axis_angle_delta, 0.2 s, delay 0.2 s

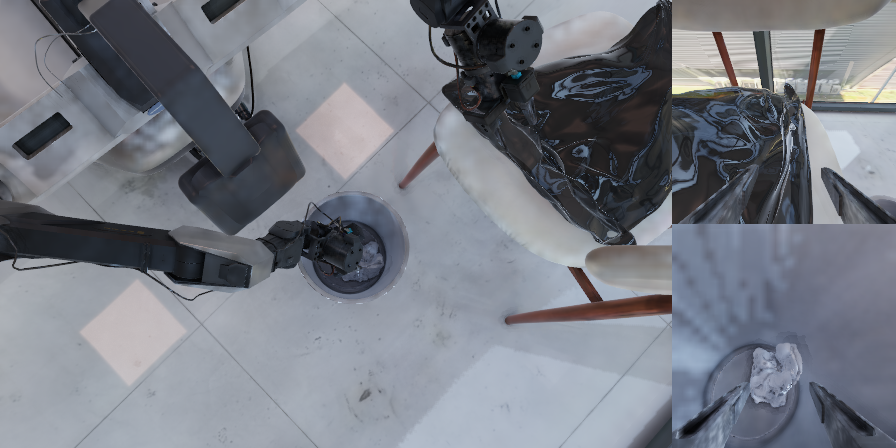R 359 85 139, 39 29 -87, 88 -38 27, 58. L 401 364 507, 77 5 -64, 7 -100 1, 59. Camera 418 -17 1253, -12 11 -99, 66 75 0

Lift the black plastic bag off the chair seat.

right position: -1.2 -0.8 7.1; rotation: 0.80 -0.46 -0.40 1.0; gripper: 5.8
left position: 0.2 0.0 -0.3; rotation: 0.03 0.99 0.10 0.1; gripper: 0.0
